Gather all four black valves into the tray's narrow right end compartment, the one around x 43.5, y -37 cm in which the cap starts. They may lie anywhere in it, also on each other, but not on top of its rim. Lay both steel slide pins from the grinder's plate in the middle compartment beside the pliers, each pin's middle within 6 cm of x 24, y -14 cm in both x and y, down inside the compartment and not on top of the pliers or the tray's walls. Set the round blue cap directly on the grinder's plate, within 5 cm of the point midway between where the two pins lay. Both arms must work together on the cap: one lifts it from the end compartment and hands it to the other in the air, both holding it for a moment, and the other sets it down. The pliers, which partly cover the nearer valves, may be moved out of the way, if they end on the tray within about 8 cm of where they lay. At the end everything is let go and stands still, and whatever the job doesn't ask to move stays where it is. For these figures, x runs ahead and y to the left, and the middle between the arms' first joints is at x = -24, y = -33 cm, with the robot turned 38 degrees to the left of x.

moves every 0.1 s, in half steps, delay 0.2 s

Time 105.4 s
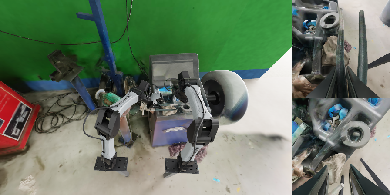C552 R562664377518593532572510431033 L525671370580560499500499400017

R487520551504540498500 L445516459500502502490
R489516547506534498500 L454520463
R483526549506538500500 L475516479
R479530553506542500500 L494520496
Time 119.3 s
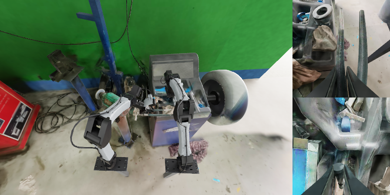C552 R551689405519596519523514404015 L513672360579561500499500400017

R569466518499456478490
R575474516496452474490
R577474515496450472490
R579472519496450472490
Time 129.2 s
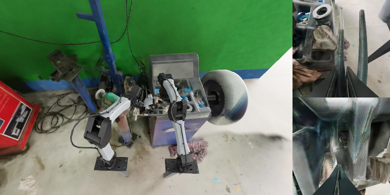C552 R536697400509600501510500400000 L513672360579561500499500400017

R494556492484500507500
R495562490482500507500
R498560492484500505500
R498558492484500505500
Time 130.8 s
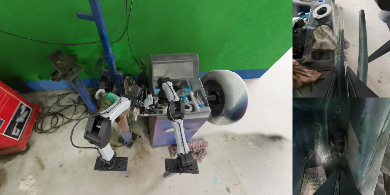C552 R535709397504599489510489401000 L513672360579561500499500400017

hold
hold
R508500502
R516500501
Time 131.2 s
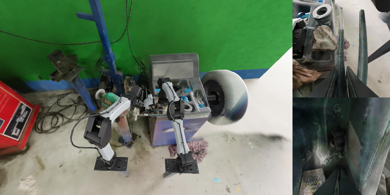C552 R535710397503599489510488401000 L513672360579561500499500400017

R522500501
R530500500
R532500500
R538500500500500494500
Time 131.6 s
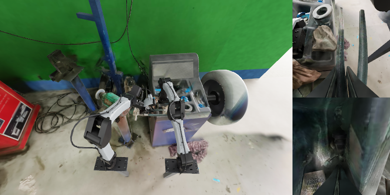C552 R535710397502599488510488401000 L513672360579561500499500400017

R542500499500500492500
R546500497497502490500
R544502497499500488500
R538502498499500486500
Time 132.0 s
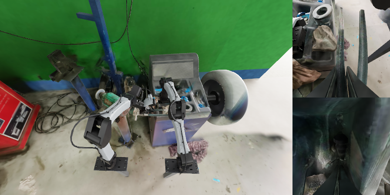C552 R537710398499599488511488401000 L513672360579561500499500400017

R530504494497498486500
R534504494497498486500
R538504496497498484500
R540504496497500484500
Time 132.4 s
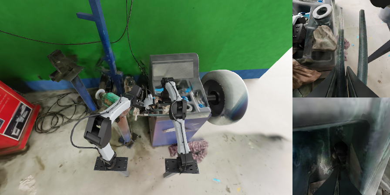C552 R539710398500599488510488401000 L513672360579561500499500400017

R540504500499500484500
R538504500499500484500
R538504498499500484500
R538504498499502484500
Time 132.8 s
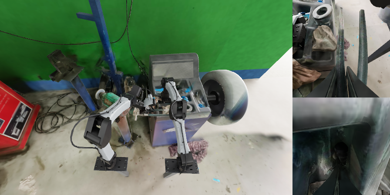C552 R540710398500599488511488401000 L513672360579561500499500400017

R538504498499502484500
R538504496497502484500
R538504496497502484500
R536504498499502484500
R534504498499502486500
R530504496497502488500
R528504494497500488500
R526504496497500488500
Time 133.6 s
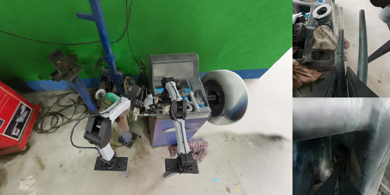C552 R541710398502599489511489401000 L513672360579561500499500400017

R526504496497502490500
R526504496497502490500
R522504497498502492500
R518504495498500492500
R518504495498500492500
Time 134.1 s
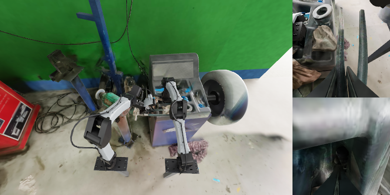C552 R542710399503599489511489401000 L513672360579561500499500400017

R518506495498500492500
R518504495498500492500
R518506495498500492500
R518504495498502492500
R518504495498502492500
R518504495498502492500
R518504495498502492500
R518504495498500492500
R518504495498500492500
R518502495498502492500
R518500495498502492500
R518500495498502492500
R518500495498502492500
R518500495498500492500
R518502495498500492500
R518502495498502492500
R518500495498502492500
R518500495498502492500
R518502495498502492500
R518500495498502492500
R518502495498500492500
R518502495498500492500
R518502495498502492500
R516494497500502492500
R516488499504502494500
R516484503506502494500
R510480505506502496500
R509478511508502498500
R505476518512502499500
R495476518512500501500
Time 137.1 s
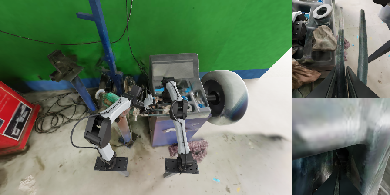C552 R543710399505599490511489401000 L513672360579561500499500400017

R485476519512500505500
R479480517512498505500
R473482516510498507500
R465482512511498509500
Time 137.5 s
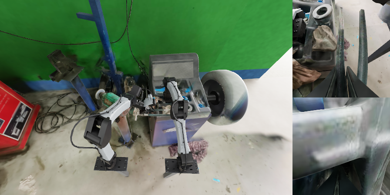C552 R547709400509599492510491401000 L513672360579561500499500400017

R457480511511498509500
R457470511512498505500
R459460510514498499500
R459460510514498501500
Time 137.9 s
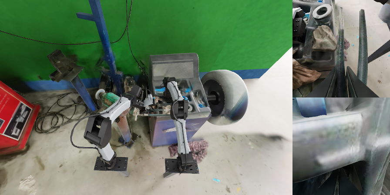C552 R548709400510599492509491401000 L513672360579561500499500400017

R452462509512498507500
R448464507511498511500
R444464507511498513500
R442464507511498515500
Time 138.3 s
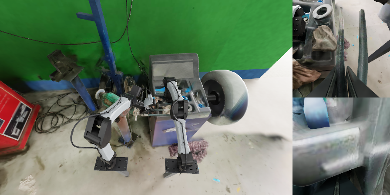C552 R550709401517598494508492401000 L513672360579561500499500400017

R440464510513496515500
R444464507511496515500
R456466505509498513500
R476470503507500512500
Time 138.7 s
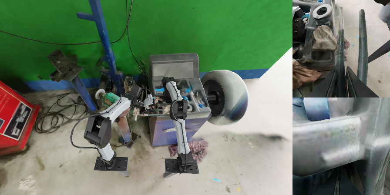C552 R547708401517598495509493401000 L513672360579561500499500400017

R490480505504502508500
R496488504
R500496504
R504502500
